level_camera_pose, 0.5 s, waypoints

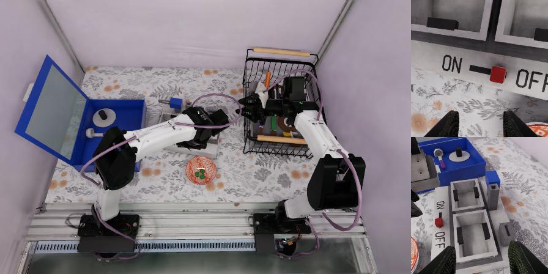R 152 689 517, -85 42 32, 36 1 93, 37. L -36 798 443, -24 89 39, 97 26 0, 33. Camera 937, 3 87 50, 100 -4 0
R538672379415542532536501593037 L491699361476589539597526500033

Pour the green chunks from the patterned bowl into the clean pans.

R538672379415542532536501593038 L503703352471579553595529510034
